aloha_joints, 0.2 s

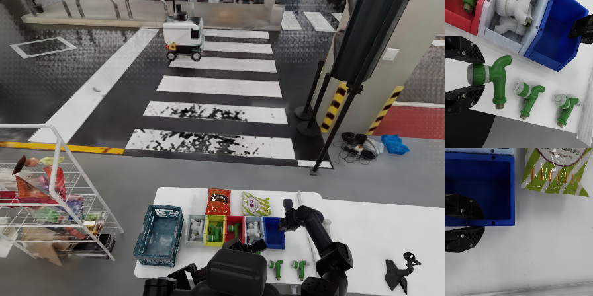R joints -46 -37 43 -62 -87 67 -34, 496 -324 67, 18 0 -98, -2 -100 0, 10. L joints -23 4 -63 -104 -15 85 -33, 308 -121 83, 14 -35 -92, -94 -33 -2, 40. Camera -100 46 1386, 70 1 -72, 3 -100 1
[-0.400, 0.067, -1.100, -1.810, -0.265, 1.483, -0.581, 0.40, -0.801, -0.653, 0.750, -1.084, -1.515, 1.171, -0.601, 0.10]

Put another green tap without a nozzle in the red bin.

[-0.506, 0.108, -1.122, -1.805, -0.244, 1.488, -0.649, 0.24, -0.801, -0.653, 0.750, -1.084, -1.515, 1.171, -0.601, 0.00]
